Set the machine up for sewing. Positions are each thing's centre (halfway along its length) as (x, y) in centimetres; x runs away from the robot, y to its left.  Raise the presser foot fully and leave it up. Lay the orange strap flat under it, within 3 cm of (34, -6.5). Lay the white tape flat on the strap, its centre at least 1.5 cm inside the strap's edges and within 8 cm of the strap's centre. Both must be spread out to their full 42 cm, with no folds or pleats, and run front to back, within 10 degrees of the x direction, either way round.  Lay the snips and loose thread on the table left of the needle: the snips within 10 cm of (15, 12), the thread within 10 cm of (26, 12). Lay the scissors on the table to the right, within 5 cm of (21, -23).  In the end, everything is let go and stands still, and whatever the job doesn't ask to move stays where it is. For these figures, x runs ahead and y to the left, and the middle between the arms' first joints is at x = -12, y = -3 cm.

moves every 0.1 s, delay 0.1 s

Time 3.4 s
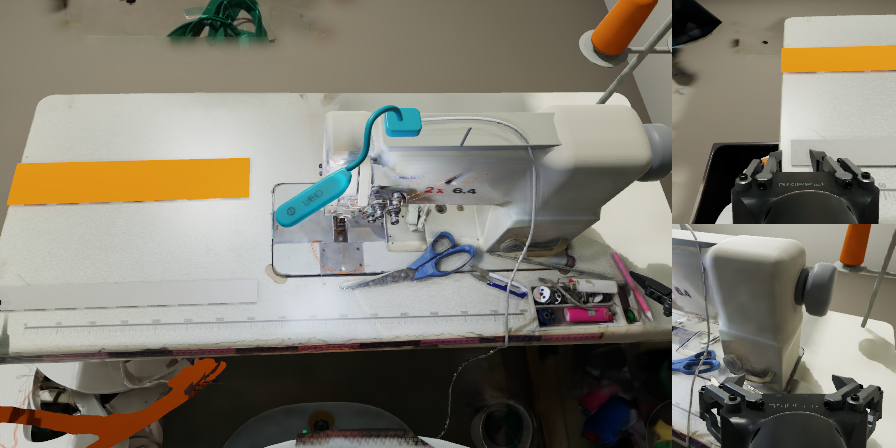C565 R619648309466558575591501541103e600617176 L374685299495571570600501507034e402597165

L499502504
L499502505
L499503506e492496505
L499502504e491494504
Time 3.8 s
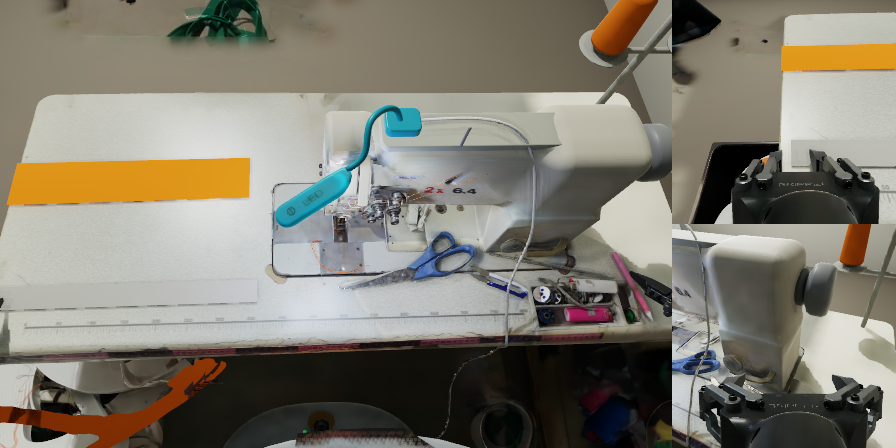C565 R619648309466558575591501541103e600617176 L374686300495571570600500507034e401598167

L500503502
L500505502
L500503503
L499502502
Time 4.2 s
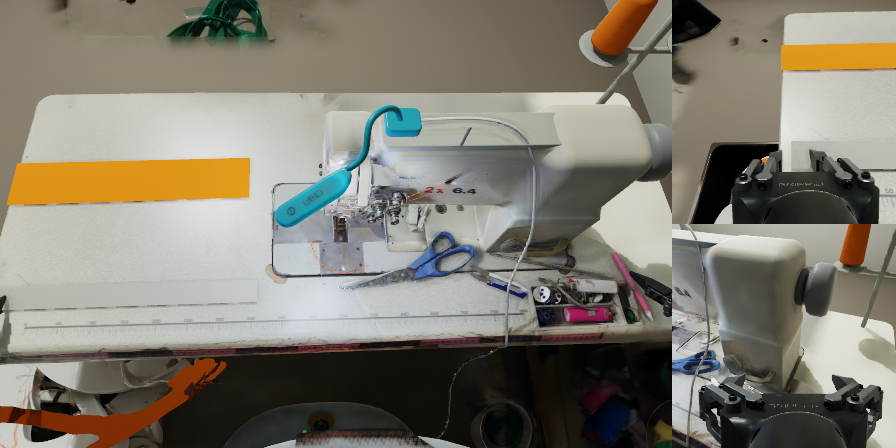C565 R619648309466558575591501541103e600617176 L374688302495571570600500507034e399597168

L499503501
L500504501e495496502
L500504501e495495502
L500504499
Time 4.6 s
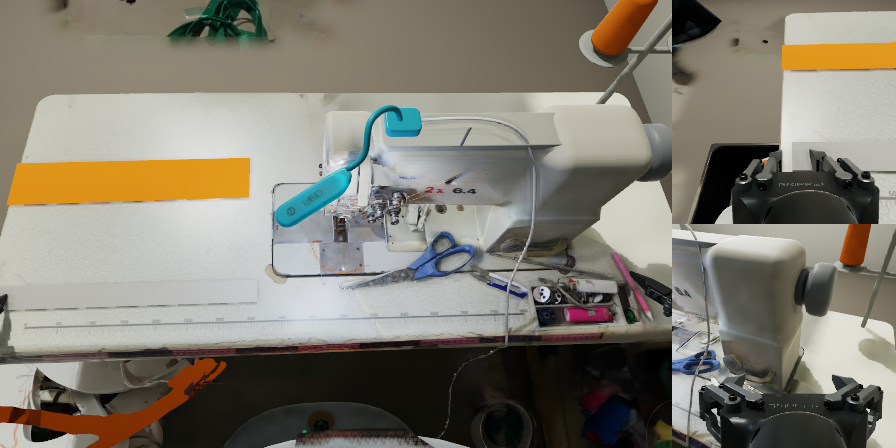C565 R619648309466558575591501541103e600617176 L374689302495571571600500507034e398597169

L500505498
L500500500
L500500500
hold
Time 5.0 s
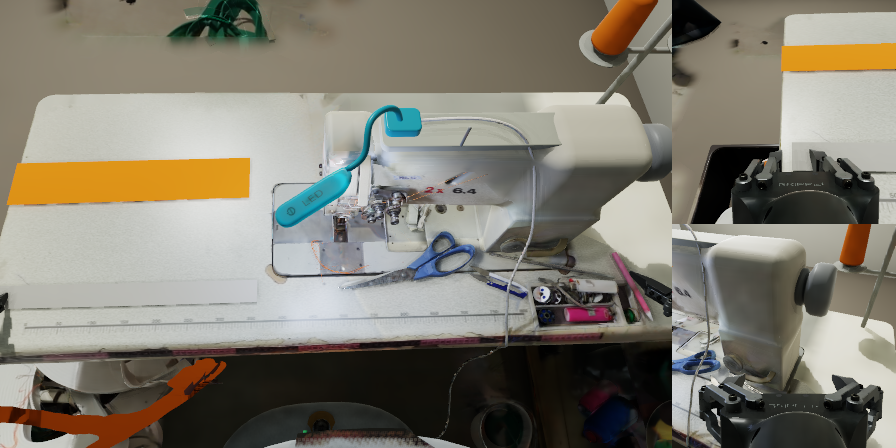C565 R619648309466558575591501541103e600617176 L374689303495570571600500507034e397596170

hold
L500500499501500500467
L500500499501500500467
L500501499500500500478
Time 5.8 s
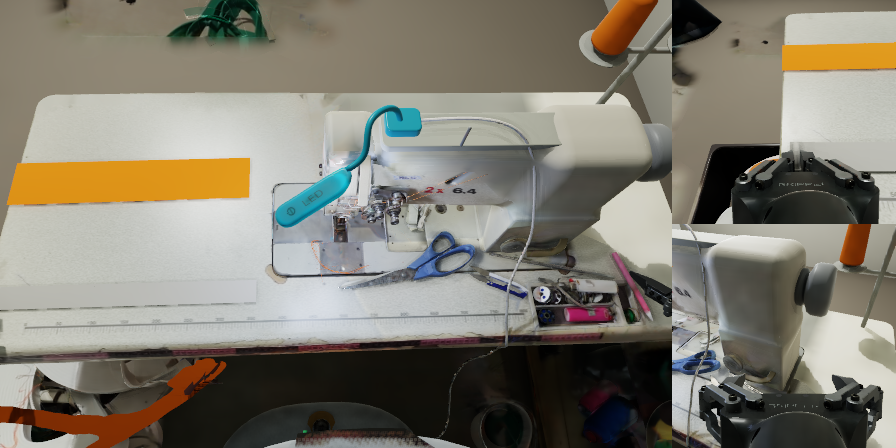C565 R619648309466558575591501541103e600617176 L373689303495570571600501507009e398597169

L500496501508500501492
L500498498509500501492
L499498498509500500492
L499499498505500500492
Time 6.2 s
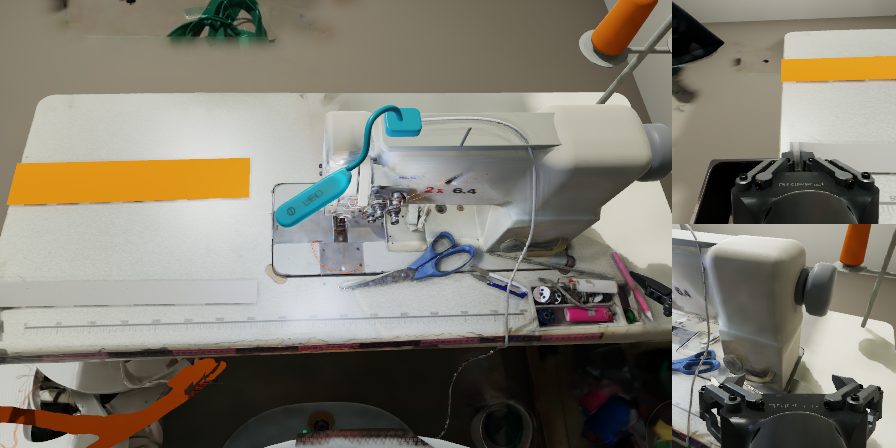C565 R619648309466558575591501541103e600617176 L374687304495562578600501506009e401598167

L498501498
hold
hold
L499499504
L498499508
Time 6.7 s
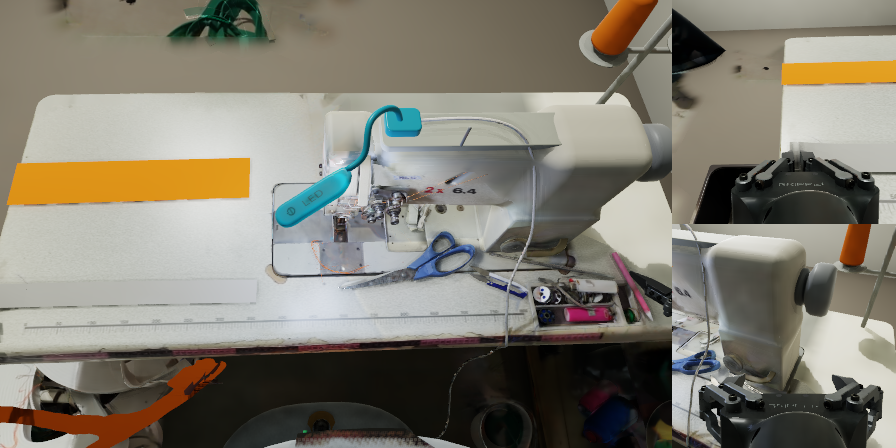C565 R619648309466558575591501541103e600617176 L374687303495560580600501506009e402599167

L496499518502499500492
L494499525
L493499529502499500492
L492498531503499500492
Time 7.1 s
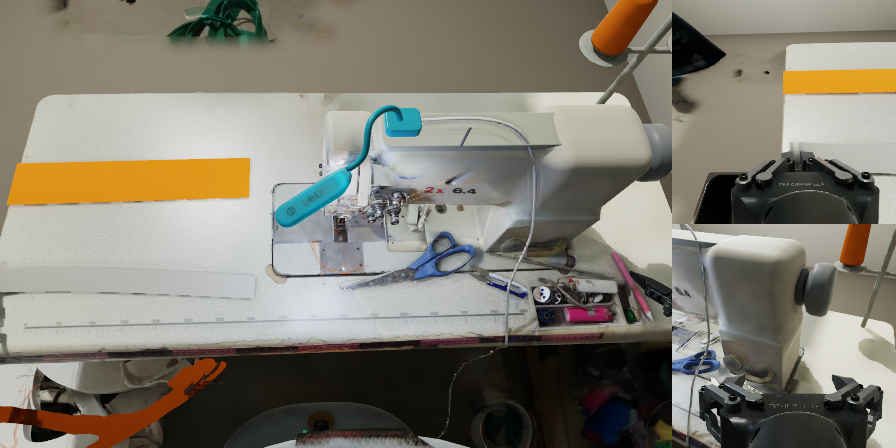C565 R619648309466558575591501541103e600617176 L372686311494558581600501507009e400602171

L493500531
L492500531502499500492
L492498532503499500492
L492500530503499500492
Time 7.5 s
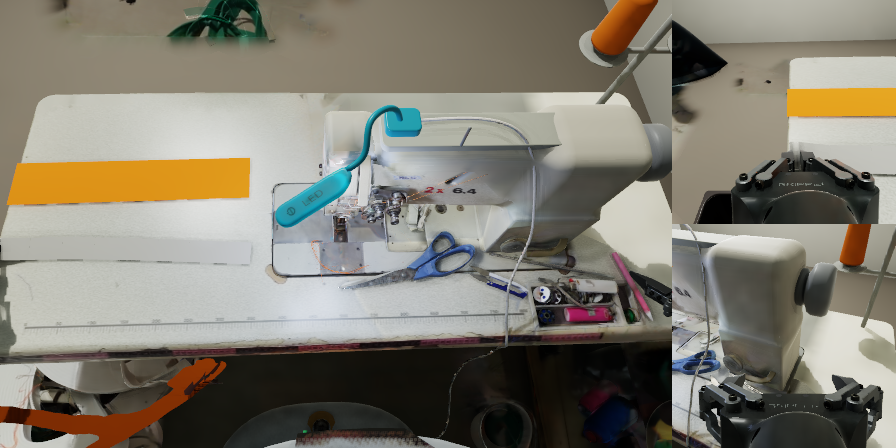C565 R619648309466558575591501541103e600617176 L370686324494555583600500508009e397608180

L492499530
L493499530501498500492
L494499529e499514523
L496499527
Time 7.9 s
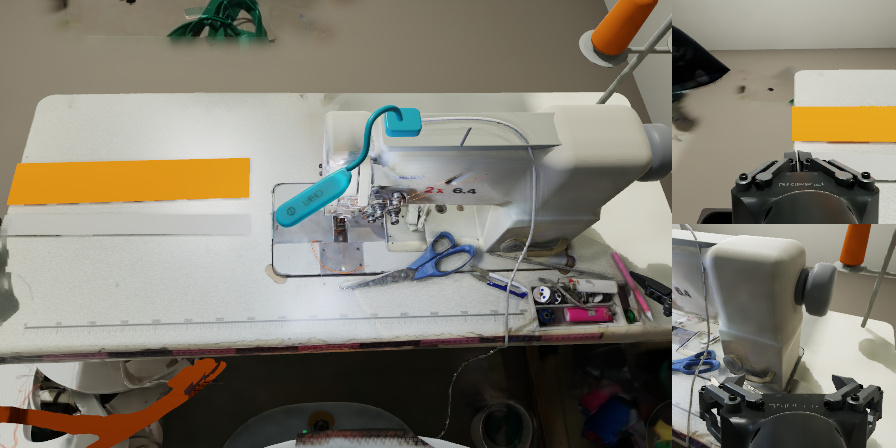C565 R619648309466558575591501541103e600617176 L368685336492553585600500509002e395613190

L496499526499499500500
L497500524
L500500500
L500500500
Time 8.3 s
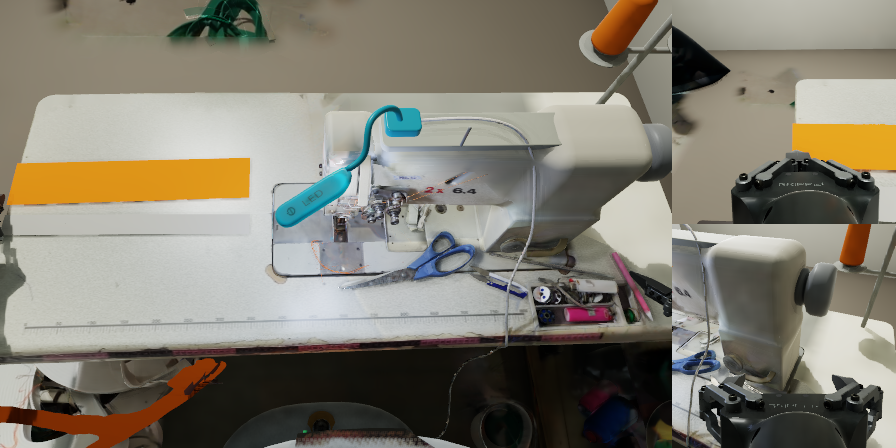C565 R619648309466558575591501541103e600617176 L367684345492553584600500510000e395616198

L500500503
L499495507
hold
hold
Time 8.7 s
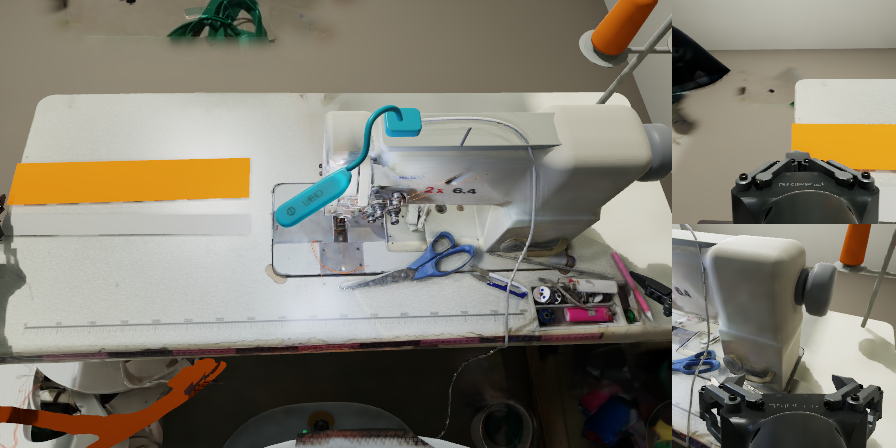C565 R619648309466558575591501541103e600617176 L367684346492553584599500510000e395616198

L499499495499500500532
L500498491498501500532
L502495480494502499526
L505493471491502499509
L505491468490503500500
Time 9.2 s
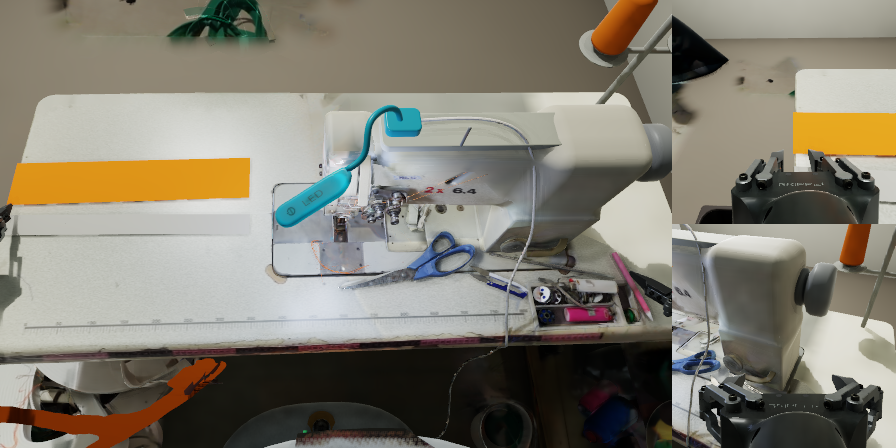C565 R619648309466558575591501541103e600617176 L367684339493559580600500509031e393613194

L507493467489503499500
L505493476492503500500
L505494485495503500500e486476493
L503497493e488482498
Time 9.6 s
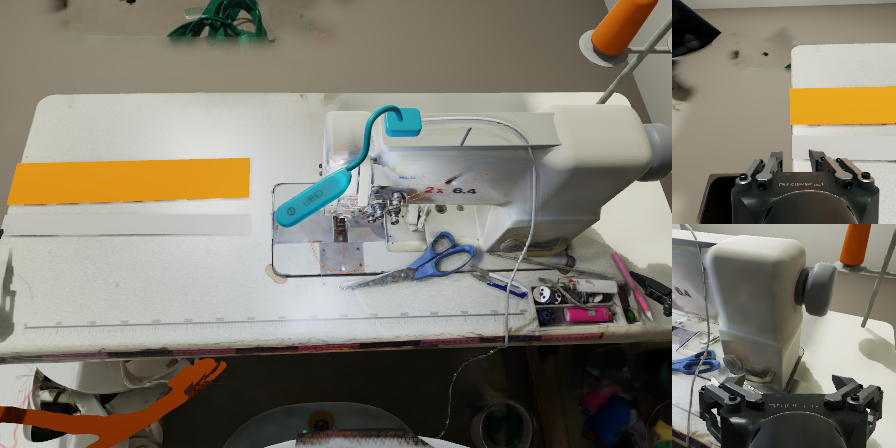C565 R619648309466558575591501541103e600617176 L369683327496570572600500506032e390605188

L500498499
hold
hold
L501501503
L500503507
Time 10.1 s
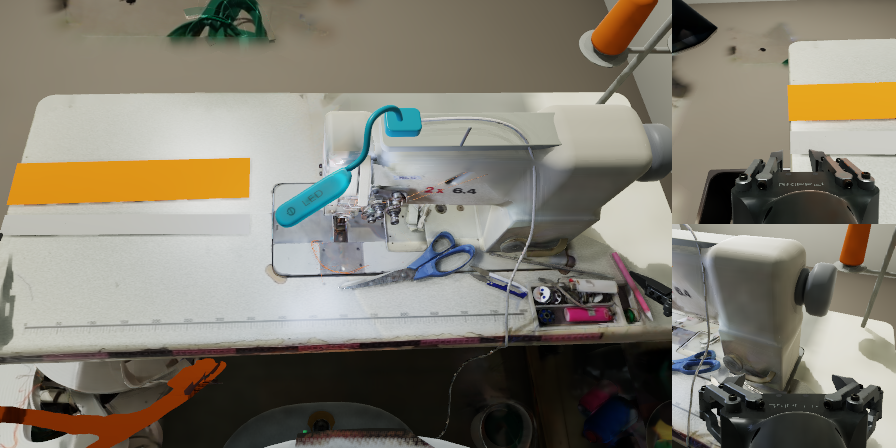C565 R619648309466558575591501541103e600617176 L369682326497571571600500505032e387601188

L498506513
L497508515e488495517
L498506510e487490513
L498507507
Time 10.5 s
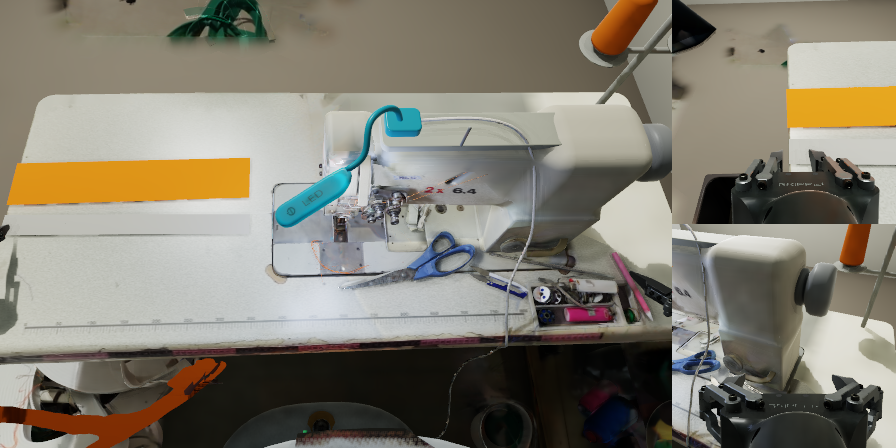C565 R619648309466558575591501541103e600617176 L369684331497570571600500505032e385601193

L499508508
L498505509
L497504506e493494509
L498505504e492492508
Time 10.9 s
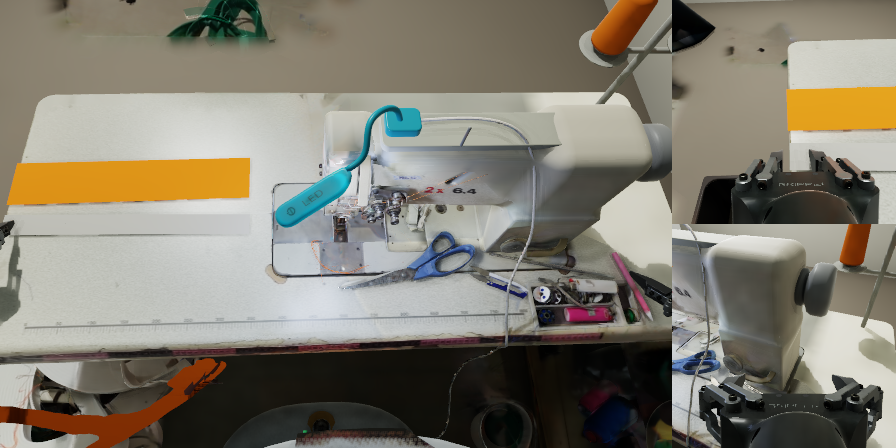C565 R619648309466558575591501541103e600617176 L369687334497570571600500505032e383601197

L499505501
L500504500
L499501502
L499501501
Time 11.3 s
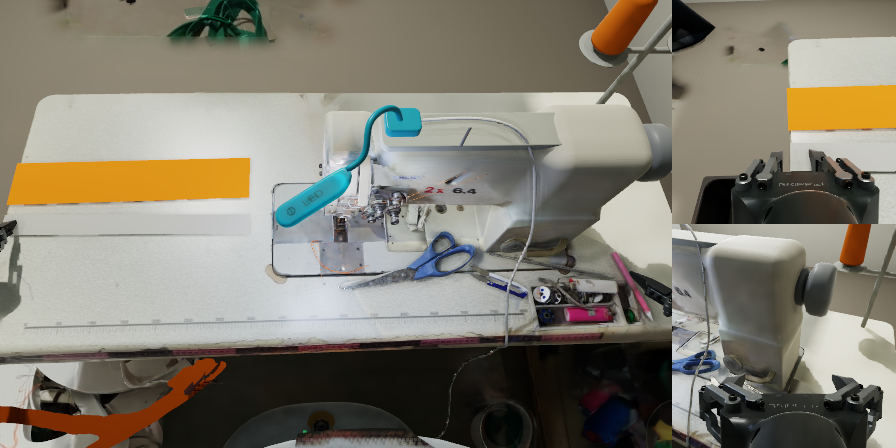C565 R619648309466558575591501541103e600617176 L369688335497571571600500505032e381599198

Le497495502
L499500501501500500469e497495502
L499501500500500500469
L500502498499500500479
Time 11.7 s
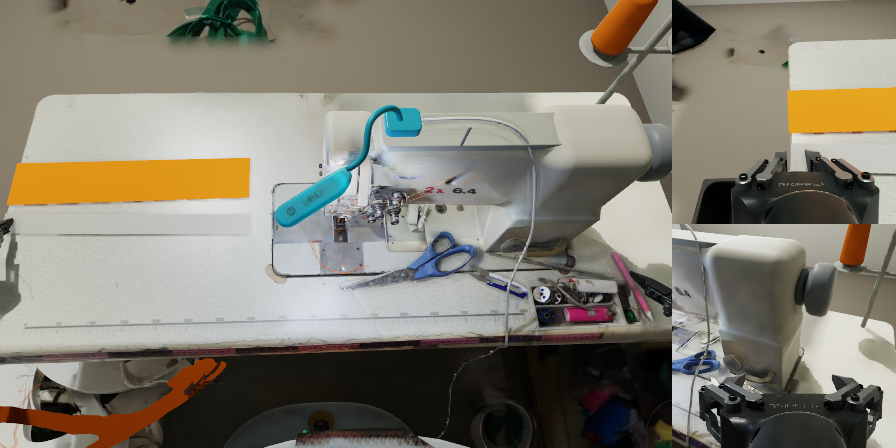C565 R619648309466558575591501541103e600617176 L368688335497570571600500505016e380598199

L500500500500500500492
L500499501501500500492
L500499501500500500492
L500499499
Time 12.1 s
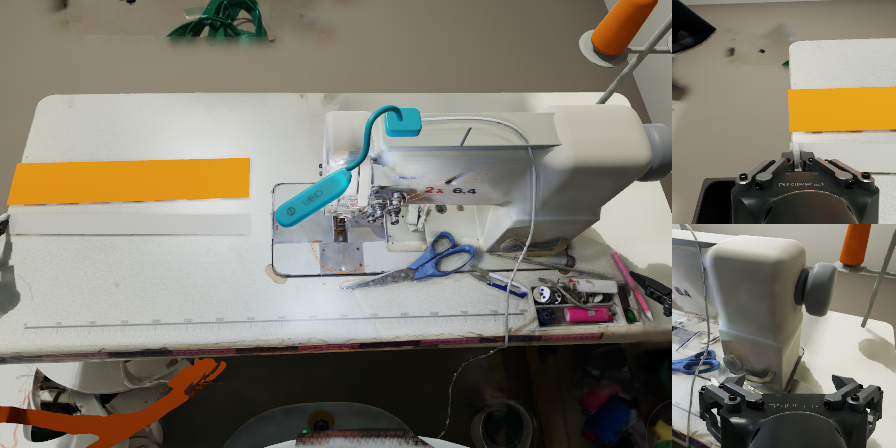C565 R619648309466558575591501541103e600617176 L368688335497570571600500505009e380598199

L500496500
L500494500
L500493501
L500496501
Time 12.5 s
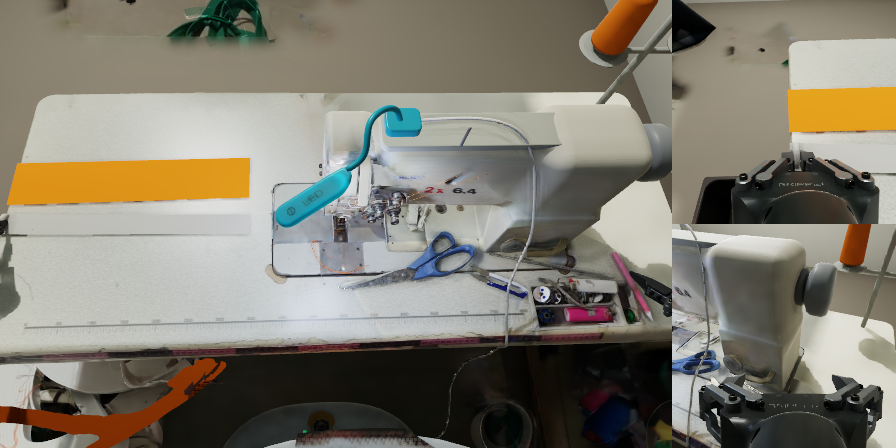C565 R619648309466558575591501541103e600617176 L368687335497571571600500505009e380597199

L500498501e496494501
Le496494501
hold
hold
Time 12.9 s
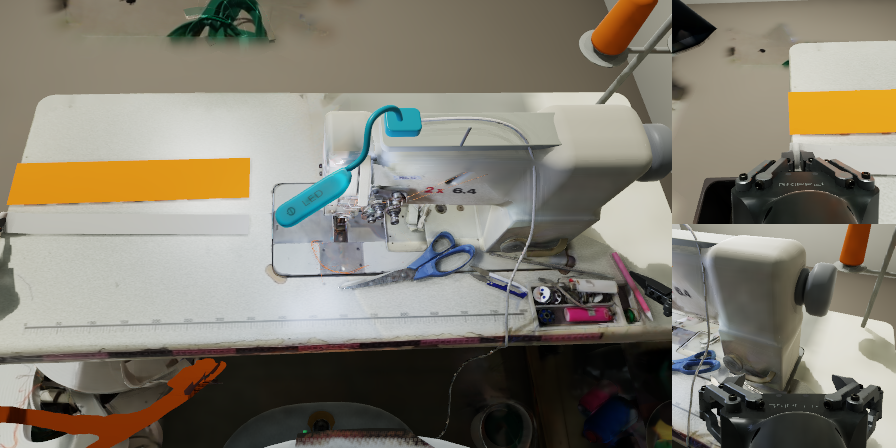C565 R619648309466558575591501541103e600617176 L368686335497571571600500505009e379596199

hold
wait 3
L500499501503499500492
L500499501506499501492
L500500502510498501492
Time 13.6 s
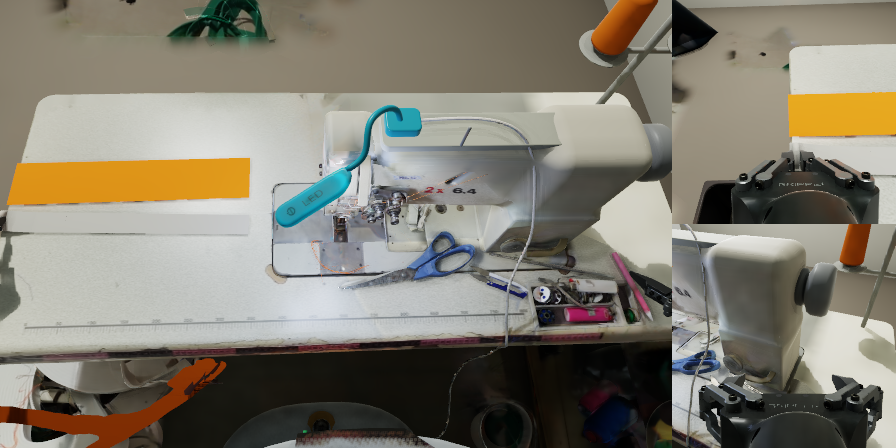C565 R619648309466558575591501541103e600617176 L368686336496568573600500505009e380597198

L499498504514497501492
L497500508512497500492
L497502512508497500492
L496498523505498501492
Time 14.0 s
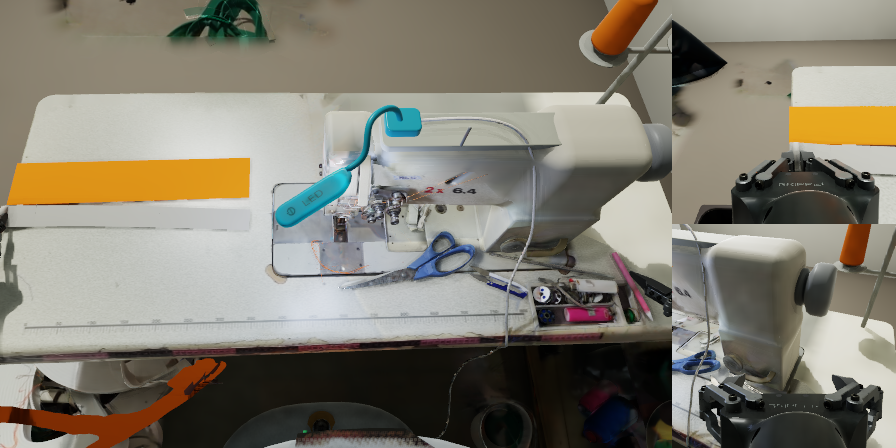C565 R619648309466558575591501541103e600617176 L369685339493555583600500509009e384602195

L496500524
L496499516
L496501513497499500492
L497503513495498499492
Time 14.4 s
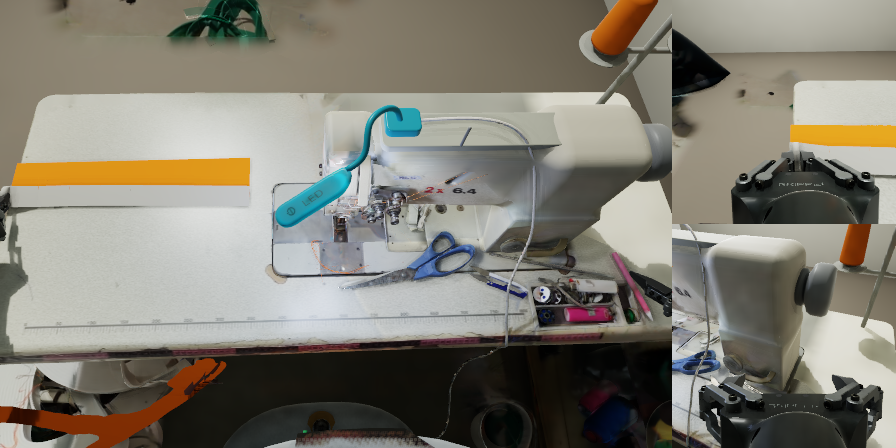C565 R619648309466558575591501541103e600617176 L368685346491553584599500510009e385606200

L497498515497499500492
L497501511496499500492
L497504508494499499492
L498502508495500499492
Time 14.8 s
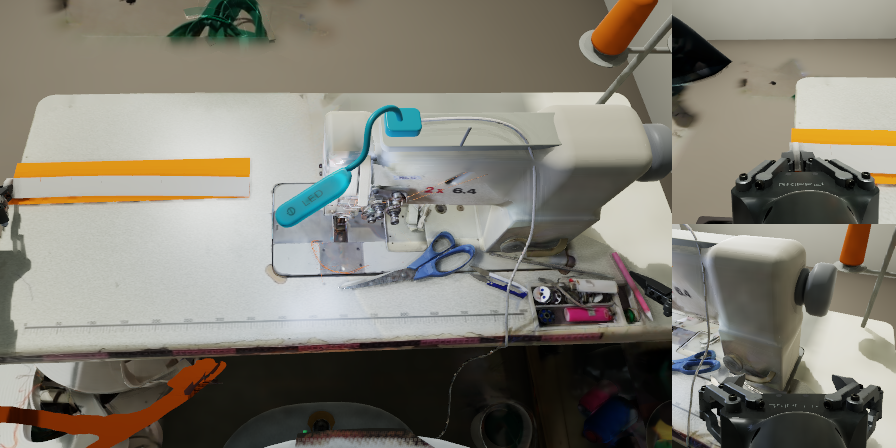C565 R619648309466558575591501541103e600617176 L367685351491558581599500512009e384607206

L497501506496500500492
L498504505495500500492
L498504505493500499492
L498503504493500499492
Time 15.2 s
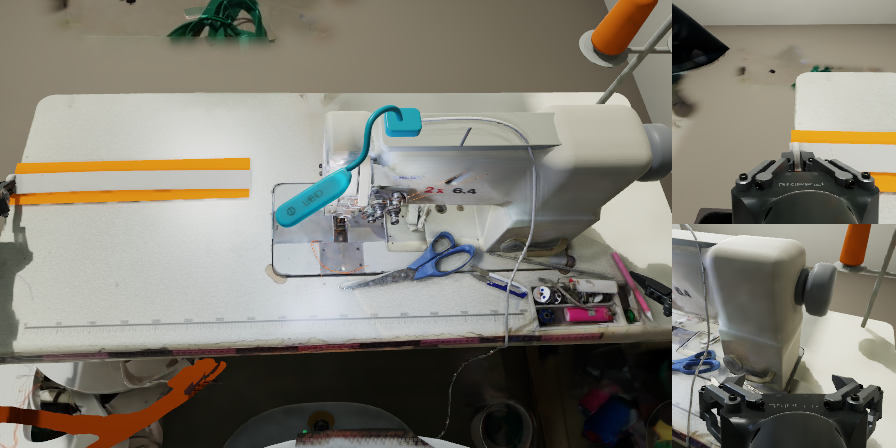C565 R619648309466558575591501541103e600617176 L367687354491564576599500511009e383607211

L498502504495500500492
L499503502495500500493
L498502501497500500517e493491508
L497499501499500500517e493491504
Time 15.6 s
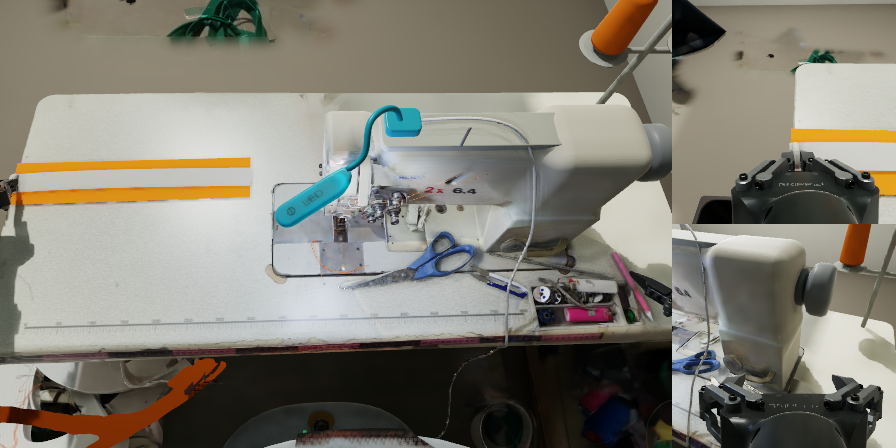C565 R619648309466558575591501541103e600617176 L367687355492570571599500511009e382607215

L498501499500500500514
hold
hold
hold
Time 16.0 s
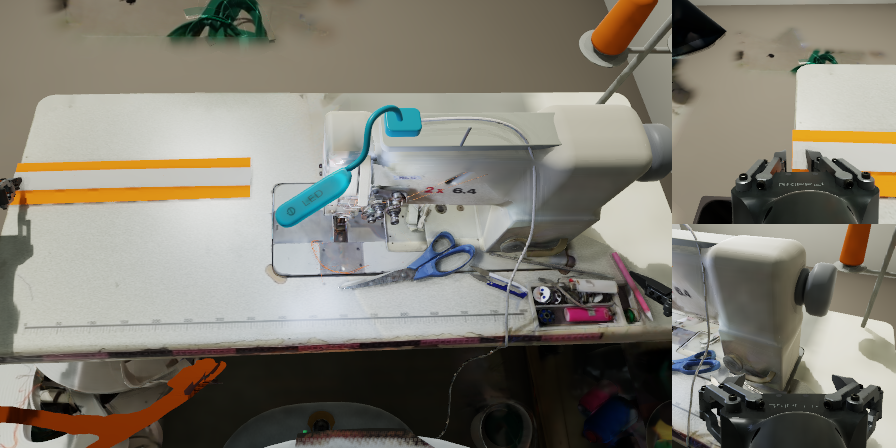C565 R619648309466558575591501541103e600617176 L367687355492570571599500511024e381605216

hold
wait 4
R496505500500498500481 L500497500
R492510500501496501481 L500495500
R483521499502492501468 L500491500
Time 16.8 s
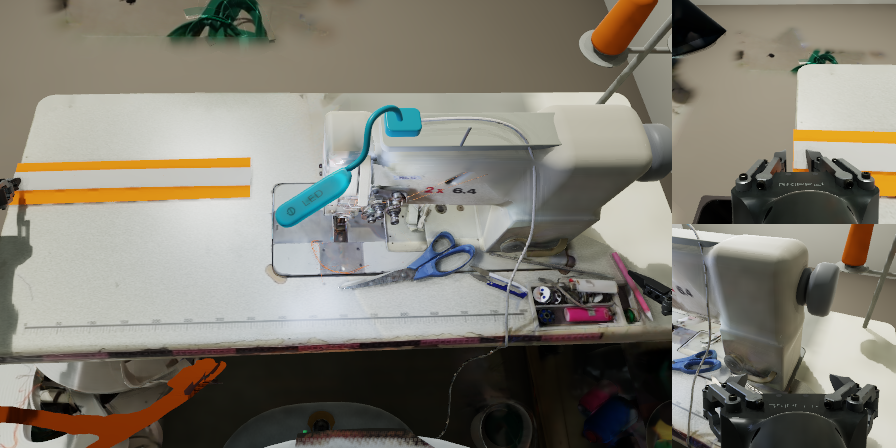C565 R618649309465557574591501542093e600617176 L367687355492570571599500511024e380604216

R477529499502490502478 L501490500e490484501
R469538499502487503468 L500490500e489482503
R466543499503485503478e509502509 L501492500
R465543499503485503483e512502512 L503498499
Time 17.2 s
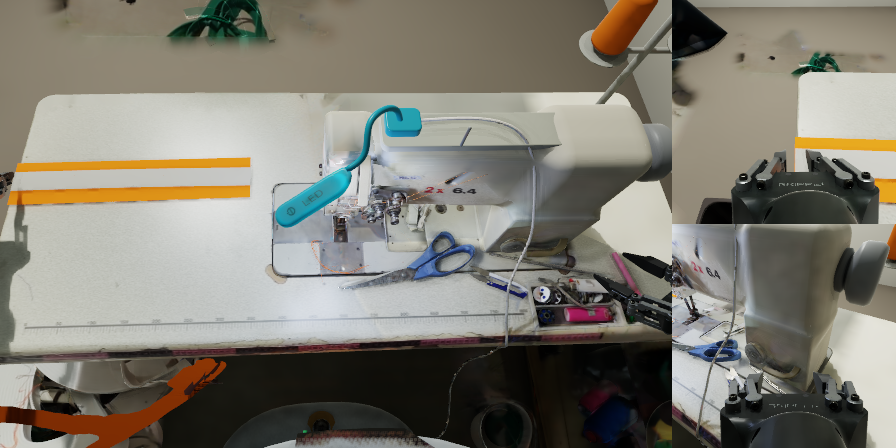C565 R607661309452553570582500557056e600619178 L366683355492570571599500511024e377599216

R467542499502486503493 L502499500
R469537501501489502500 Le494489504
R472532503501492501500 Le493487505
R477523504501496501500
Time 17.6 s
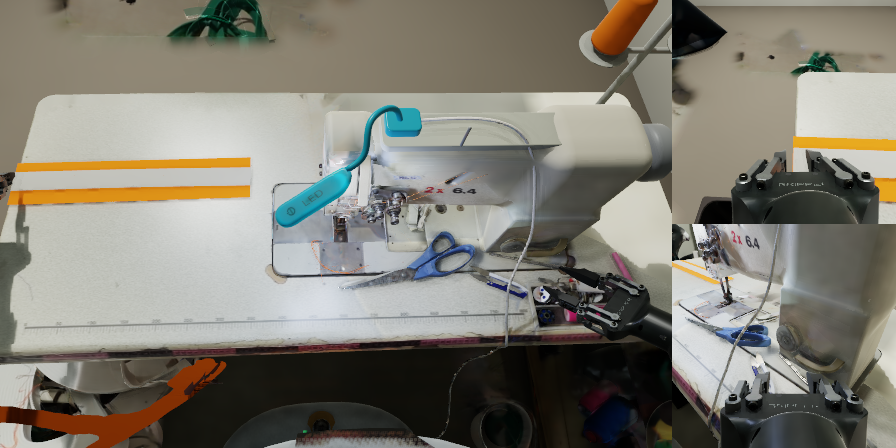C565 R594676309438549562571500571045e603621183 L366682355492570571599500511024e376597216

R481518504e499503504
R487512503e500501502
R491508501 Le494489504
R497504501 Le494489504
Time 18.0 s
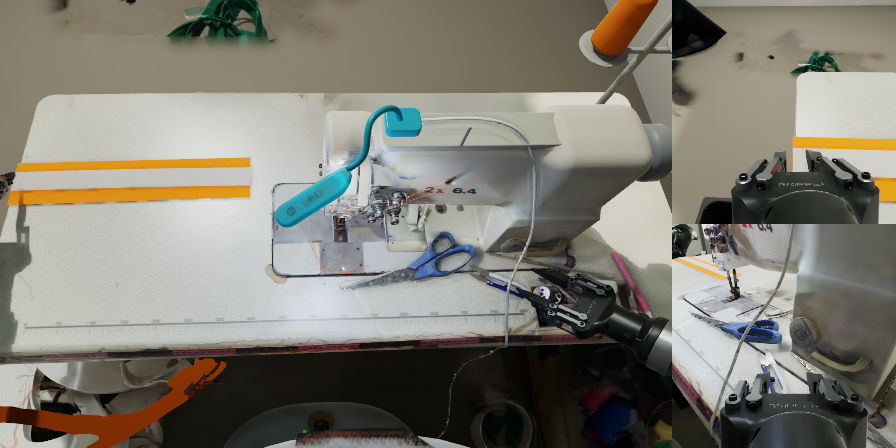C565 R588683310437548560569500572044e603622185 L367683355492570571599500511024e376596217

R498501500
hold
hold
R498502500500498500500
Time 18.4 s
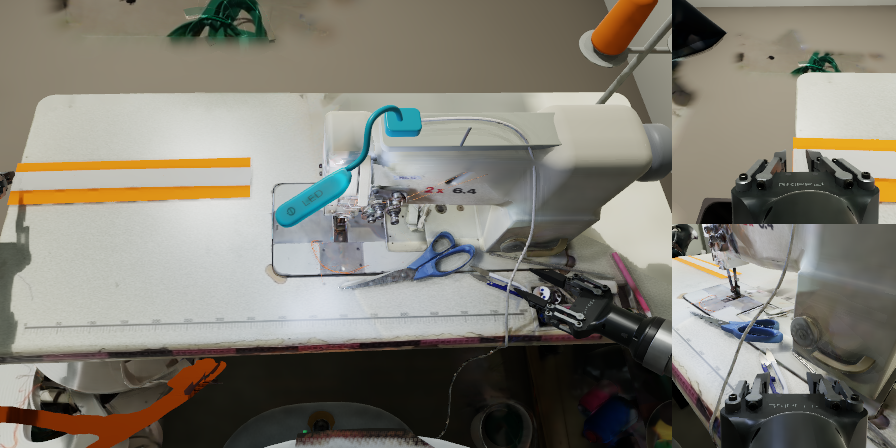C565 R587683310437548560569500572044e602623185 L367682355492570571599500511024e375594217

R496503500500497500500
R495503500500496500500
R495503500500496500500
R495503500500496500500
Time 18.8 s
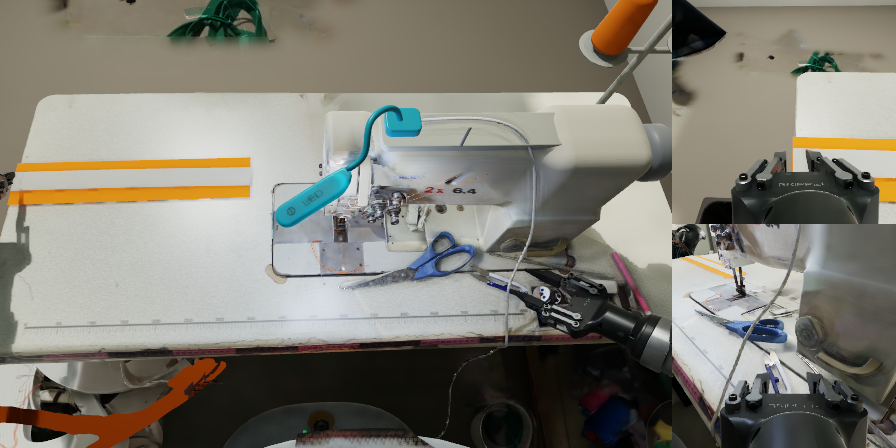C565 R586684310434548558566500575044e603623187 L367683355492570571599500511024e374594218

R496502500500497500500
R496502500499497499500
R496503499499496499500e511496505
R495503500500495500500e512496506
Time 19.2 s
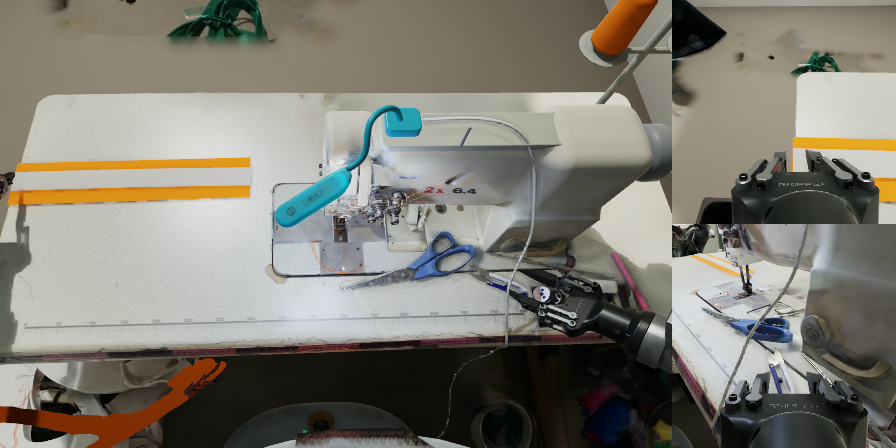C565 R584685310432548555563500578044e605623189 L367682355492570571599500511024e374594218

R497503500500497500500
R496502500500497500500
R495502500500496500500
R495503500500496500500
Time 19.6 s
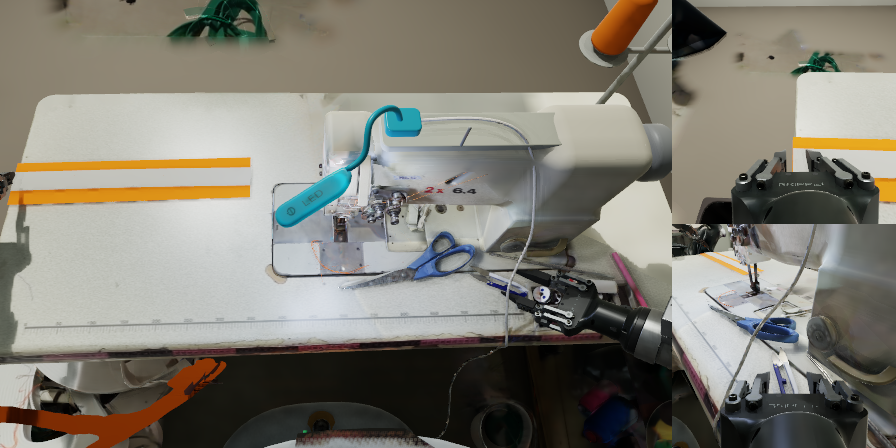C565 R582686310429548551559500581044e608622191 L367682355492570571599500511024e374594218

R497503500
R497503500e509495503
R496503501500498500500e510495504
R496505500
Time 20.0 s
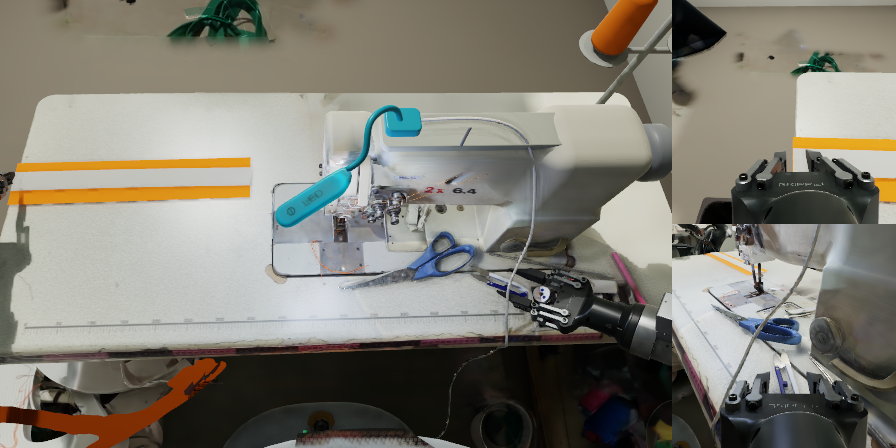C565 R580687310428548550556500583044e610622192 L367682355492570571599500511024e374594218

R497503501
R498503501
R498505502
R498504502
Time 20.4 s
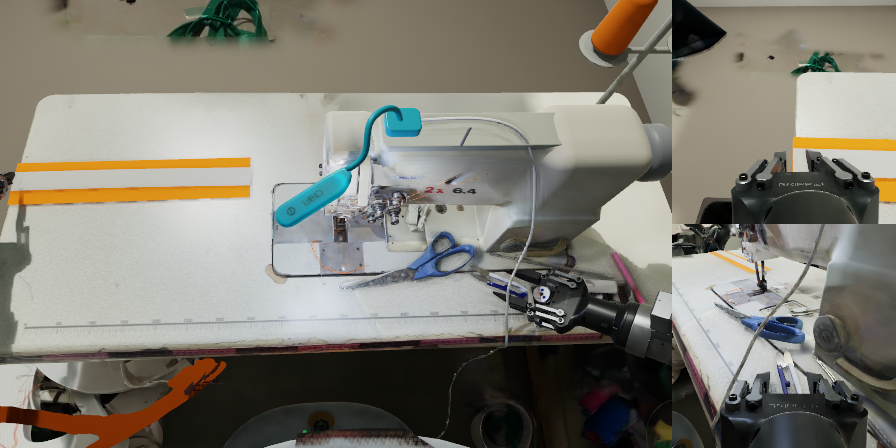C565 R579688310427548548555500583044e611622193 L367682355492570571599500511024e374594218

R498503501
R499504500
R500504500e504498501
R500505500e504498502
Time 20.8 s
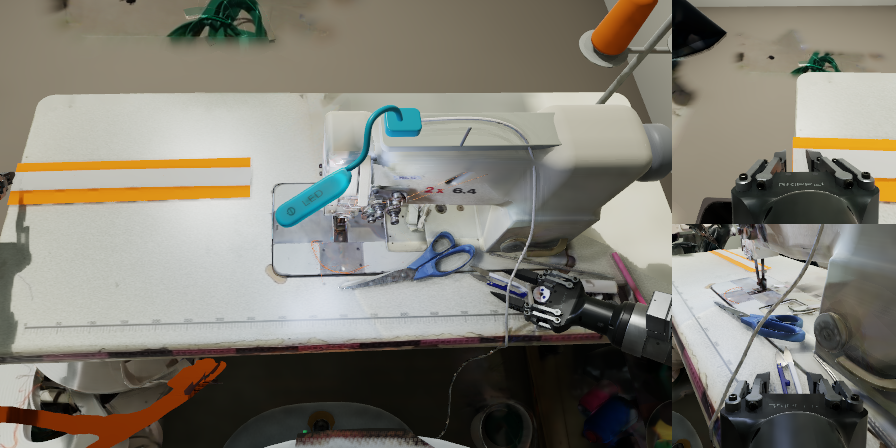C565 R579689311427548549555500583044e611622194 L367682355492570571599500511024e374594218

R500500500
R500500500500500500500
hold
hold
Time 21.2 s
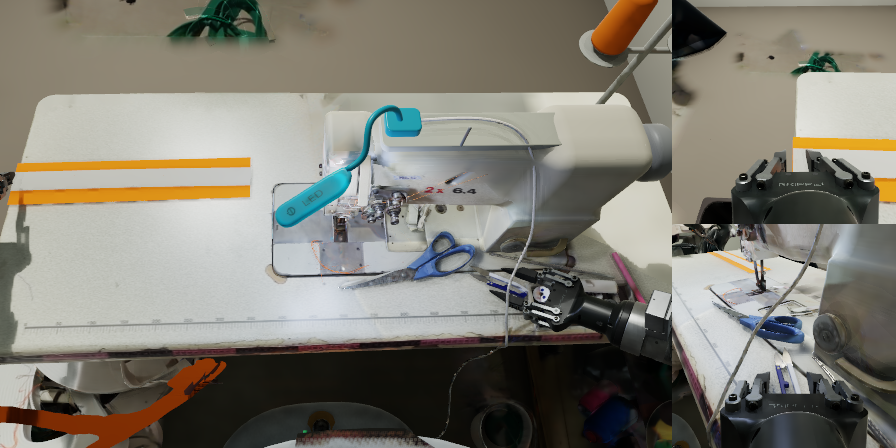C565 R578689311427548549555500583044e611622194 L367682355492570571599500511024e374594218

R500500500
R500499500
R500499499500500500463
R500499500500500500463
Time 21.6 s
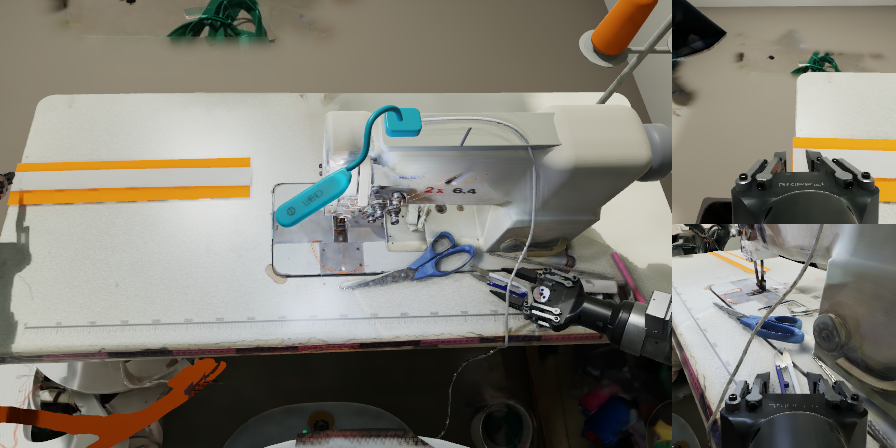C565 R578689311427548549555500583039e611622194 L367682355492570571599500511024e374594218

R500499500500500500474
R500499501500500500492
R500499501500500500492
R500499501500500500492
